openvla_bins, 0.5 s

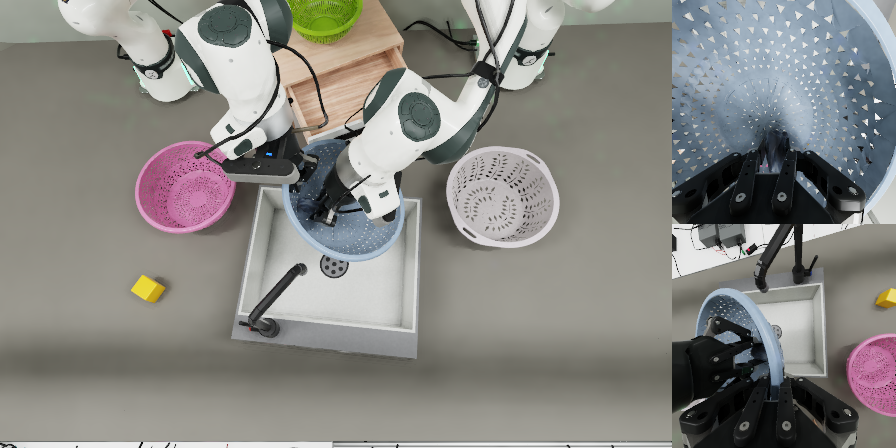R -84 -78 798, 16 49 86, -98 -6 21, 12. L -39 -30 833, -44 33 84, -20 87 -45, 34. Camera 1026, -4 -34 -94

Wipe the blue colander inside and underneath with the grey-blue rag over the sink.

128 127 128 128 128 128 0 165 145 137 127 127 127 0
